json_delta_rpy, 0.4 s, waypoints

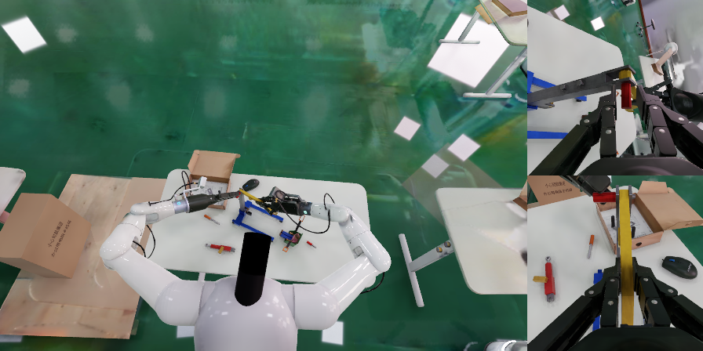R 495 -14 263, 35 79 -51, 91 -41 -1, 12. L 512 97 294, 43 -84 -33, -20 -44 88, 24. Camera -116 -36 1495, 52 0 -85, 3 -100 1

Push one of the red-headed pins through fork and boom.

{"right": {"position": {"x": 0.2, "y": -0.1, "z": 0.1}, "rotation": {"roll": 0.0, "pitch": 0.0, "yaw": -0.1}, "grip": 0.00}, "left": {"position": {"x": -7.1, "y": 8.3, "z": 3.4}, "rotation": {"roll": -0.3, "pitch": 0.1, "yaw": -0.1}, "grip": 0.26}}
